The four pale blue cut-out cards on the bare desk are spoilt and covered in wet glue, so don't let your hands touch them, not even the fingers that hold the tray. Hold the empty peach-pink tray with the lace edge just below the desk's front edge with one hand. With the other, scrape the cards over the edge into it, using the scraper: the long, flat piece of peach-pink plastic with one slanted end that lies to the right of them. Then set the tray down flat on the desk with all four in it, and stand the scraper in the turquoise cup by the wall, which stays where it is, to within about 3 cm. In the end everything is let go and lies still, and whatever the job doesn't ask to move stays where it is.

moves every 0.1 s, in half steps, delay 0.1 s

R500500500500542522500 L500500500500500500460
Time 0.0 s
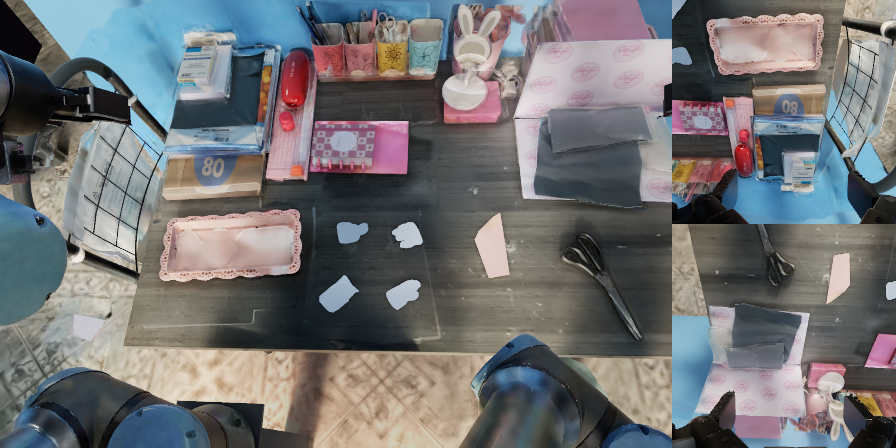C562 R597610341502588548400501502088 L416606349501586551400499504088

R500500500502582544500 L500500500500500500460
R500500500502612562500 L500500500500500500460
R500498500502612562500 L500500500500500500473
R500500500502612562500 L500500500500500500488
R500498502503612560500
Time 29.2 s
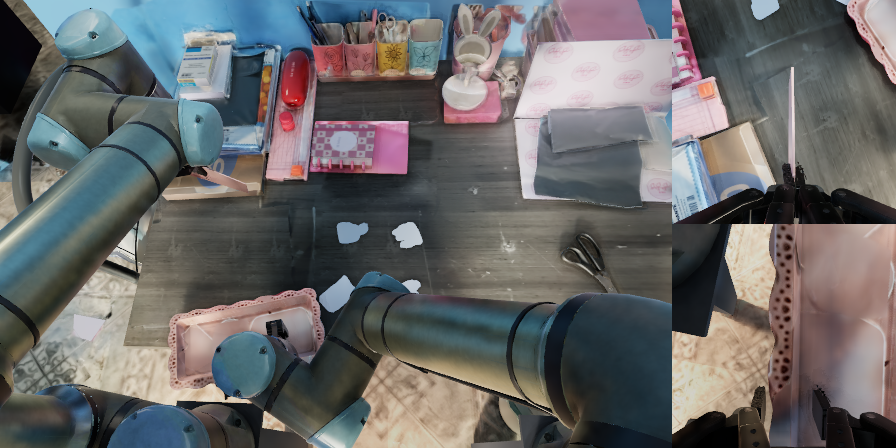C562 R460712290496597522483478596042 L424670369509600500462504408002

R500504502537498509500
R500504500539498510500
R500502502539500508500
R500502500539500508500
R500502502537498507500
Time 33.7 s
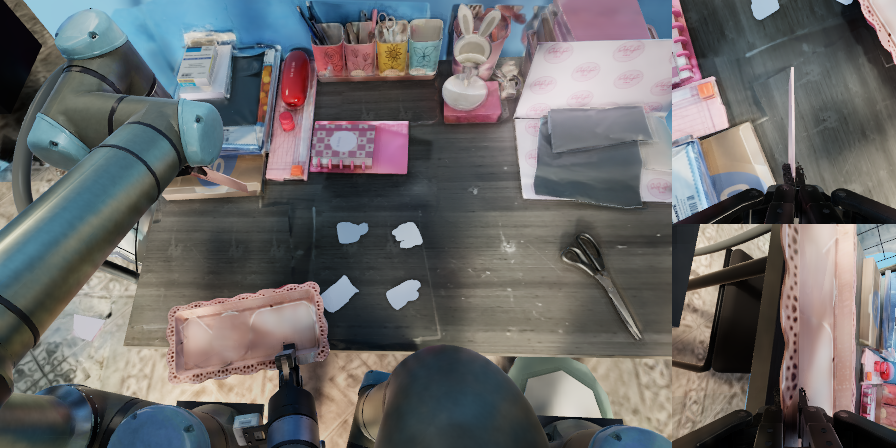C562 R461706295483559579491419558011 L424670369509600500462504408002

R518468506500504500490
R516470505
R510480503
R504492502
hold
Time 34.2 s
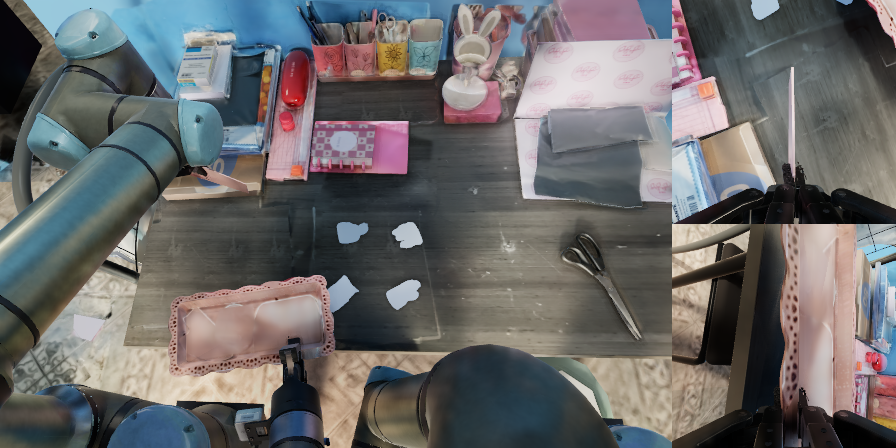C562 R464701296485559579492419559011 L424670369509600500462504408002

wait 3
R517502489498504500490
R565508466494508499490
R628514437490514501490
R680518418488518501490
R698520418488522499490
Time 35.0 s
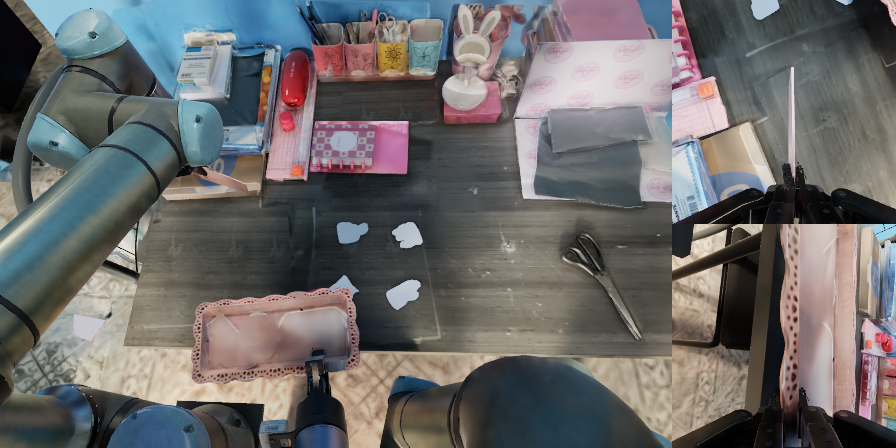C562 R475702291488562578495421561011 L424670369509600500462504408002

R683516430490520499490
R627512453494514499490
R558504477498506500490
R515502493
hold
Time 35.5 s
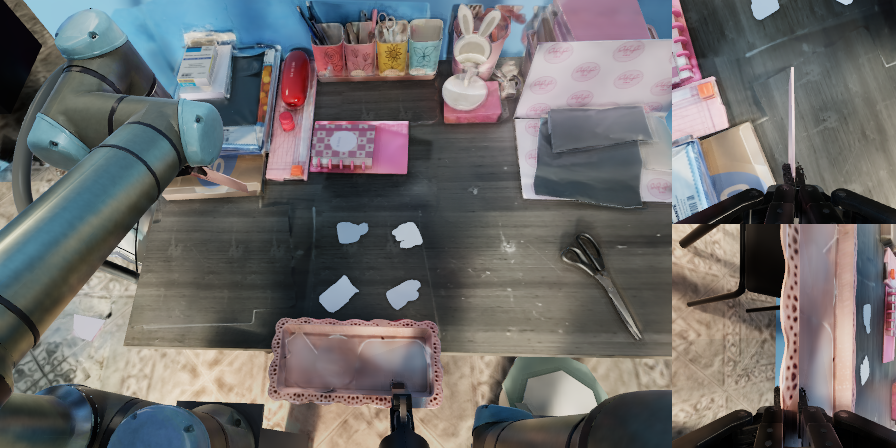C562 R509706277498567574503426567011 L424670369509600500462504408002

hold
hold
hold
R501502490
R501508466498500500490
R502514436
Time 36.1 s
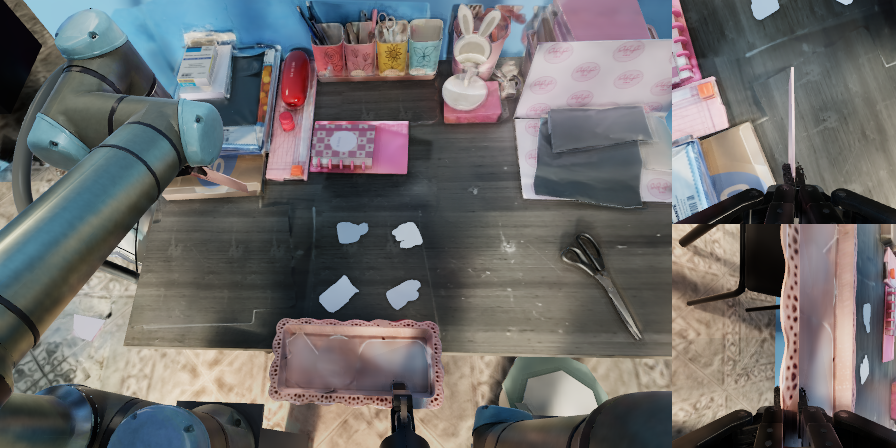C562 R509706276499567574503426567011 L424670369509600500462504408002

R505514420
R511510425
R511504447
R504500476
R499500494
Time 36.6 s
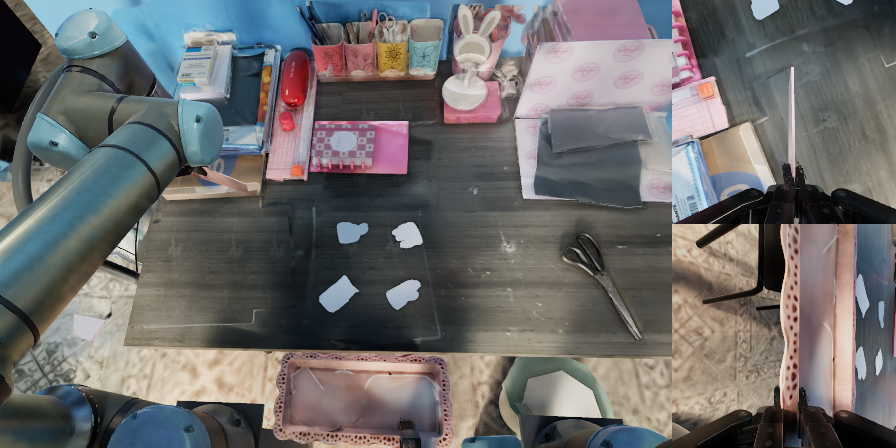C562 R512709262499567574503426567011 L424670369509600500462504408002

hold
hold
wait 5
R498508500
R494532499
R490564499
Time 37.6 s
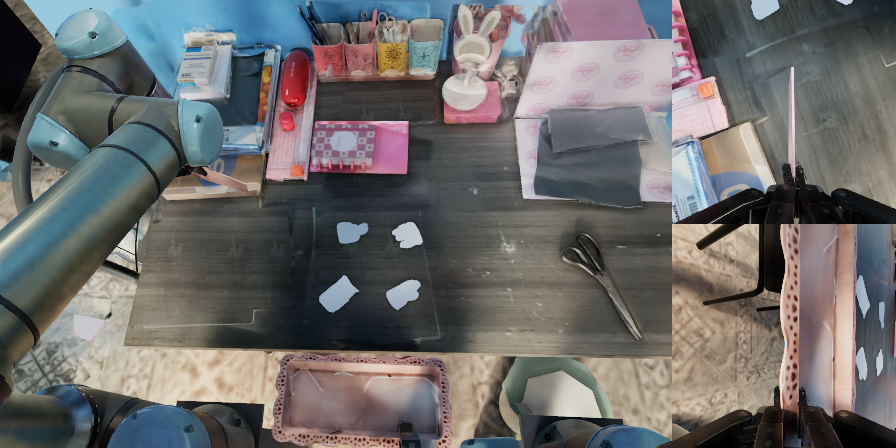C562 R511709262498567574503426567011 L424670369509600500462504408002

R494590499
R502596500
R510586499
R510558499
R506528501
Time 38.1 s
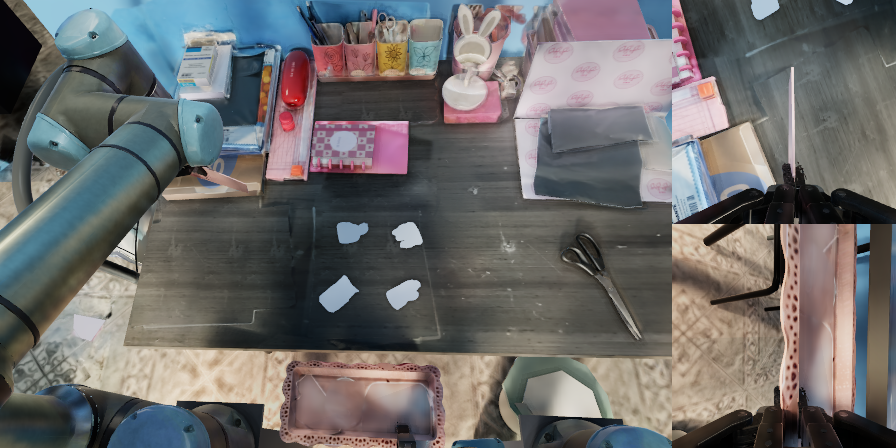C562 R511727262498567574503426567011 L424670369509600500462504408002

R502506500
hold
hold
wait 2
R499500506
R498502520
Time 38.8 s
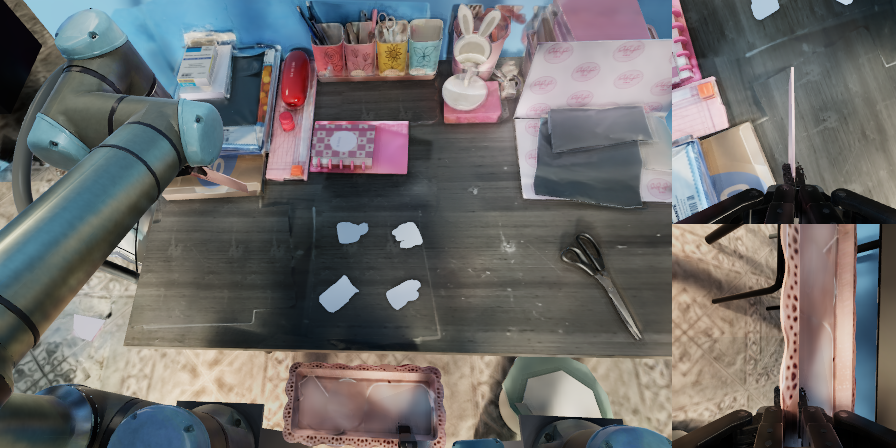C562 R511730262498567574503426567011 L424670369509600500462504408002

R498504540
R503504553
R507502557
R509500551
R509498537
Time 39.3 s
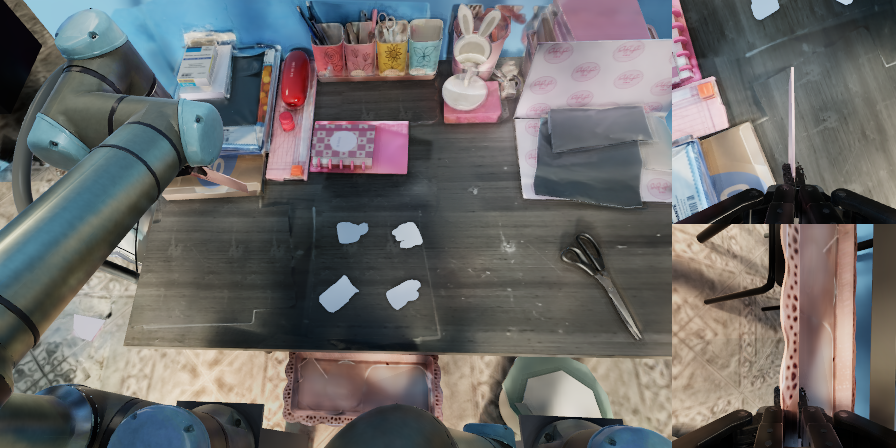C562 R511730270498567574503426567011 L424670369509600500462504408002

R507500517
R504500502
hold
hold
hold
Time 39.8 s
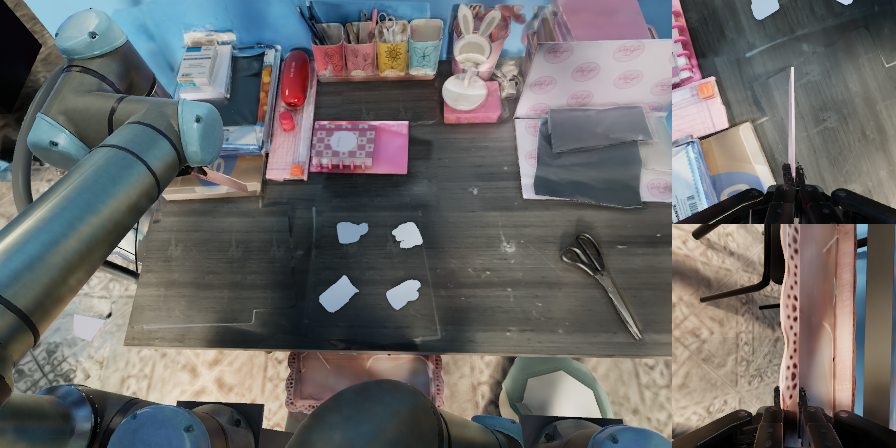C562 R512730275498567574503426567011 L424670369509600500462504408002

hold
L506504501
L520516506502496502498
L543534512504492504498
L565552516507486507498
L587564516509484507498
L601572513512480505498
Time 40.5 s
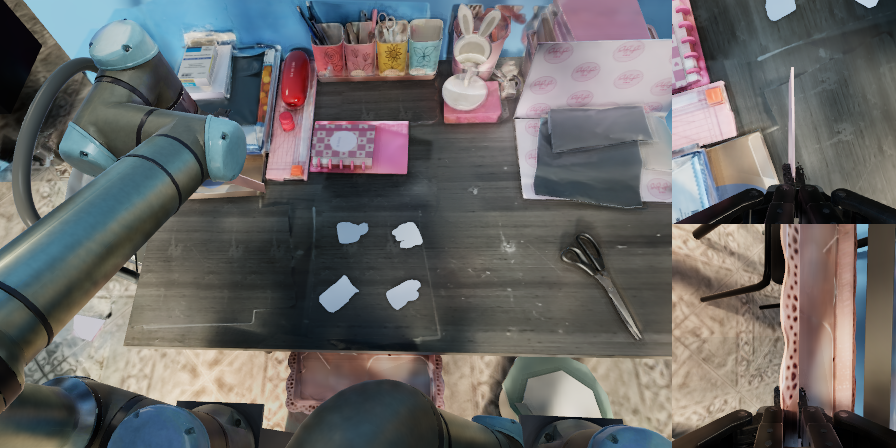C562 R512730274498567574503426567011 L433676372507600504467506406002

L614574506514478503498
L619576497516476501498
L622574485518476500498
L617570476518476496498
L609562470519476494498
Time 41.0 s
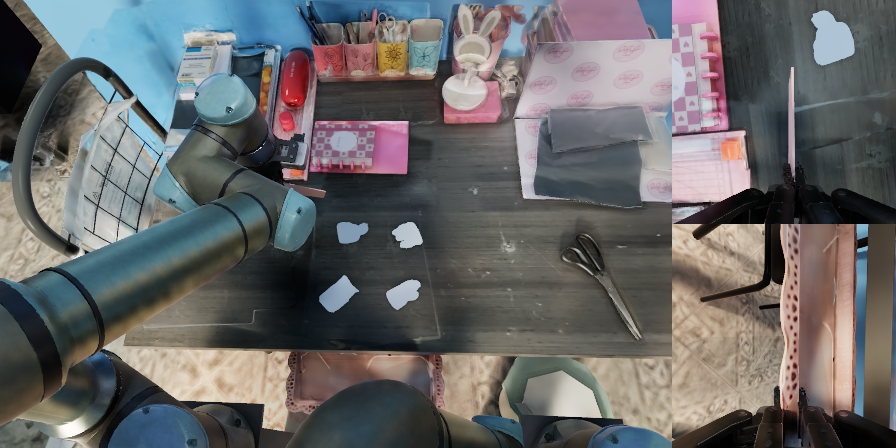C562 R512730274498567574503426567011 L456691372503599515482516403002

L598552465517478491498
L586542464515480491498
L569534466511484491498
L551524472509488491498
L530516481505494494498
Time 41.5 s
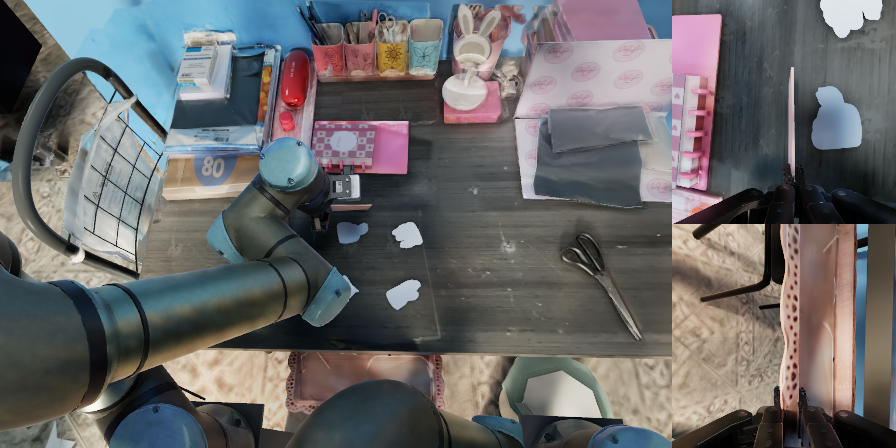C562 R512730274498567574503426567011 L479703364506595529501529404002

L513506491
L504502498
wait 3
L500502500
L500504500
L500506500
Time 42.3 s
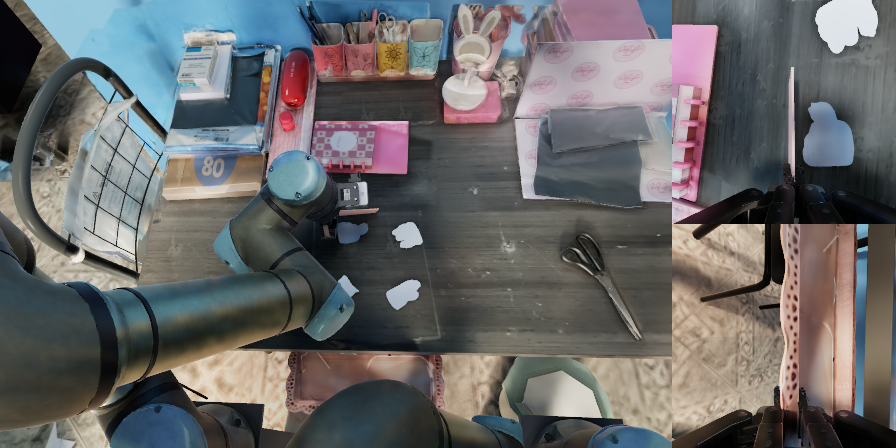C562 R512730274498567574503426567011 L482704362507595531503531405002

L500506500
L498506498
hold
hold
hold
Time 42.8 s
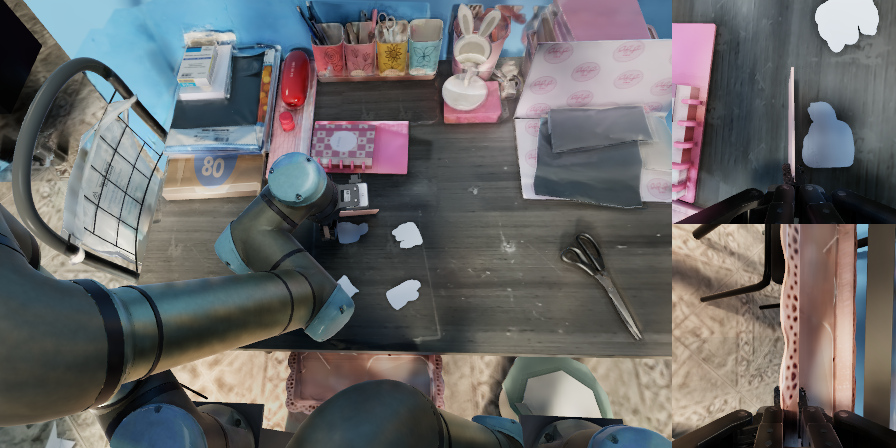C562 R512730274498567574503426567011 L482705362507595531504531405002

hold
L500500500500500500514
L500500500500500500507
L500500500500500500507
hold
hold
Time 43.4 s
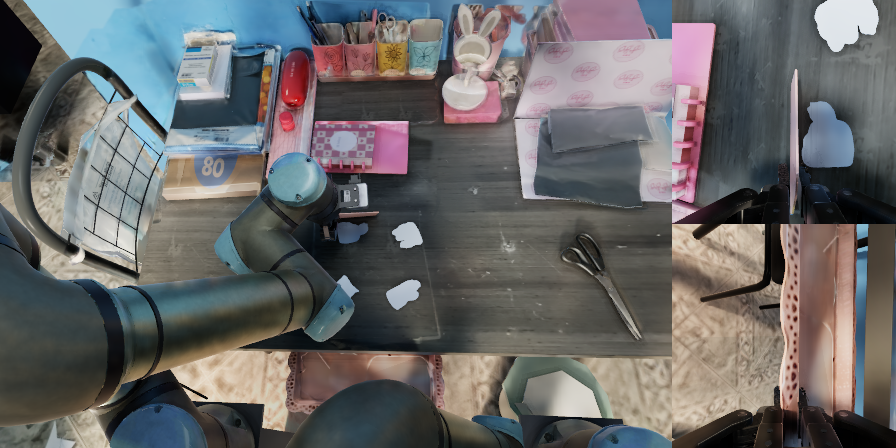C562 R512730274498567574503426567011 L482705362507595531503531405009

hold
L500500498500500500493
L500500496500500500493
L500500496500500500494
hold
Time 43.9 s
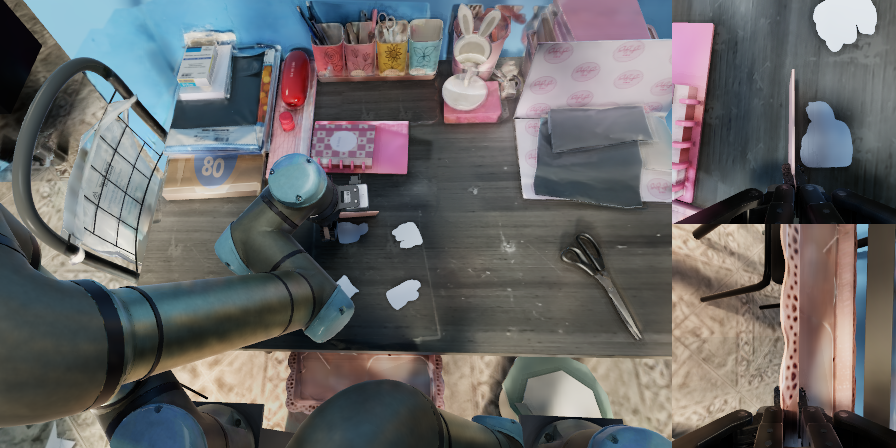C562 R512730274498567574503426567011 L482706362507595531503531405003

L501498494
L501500490
L500500480
L500500474
L501500468
L503500468
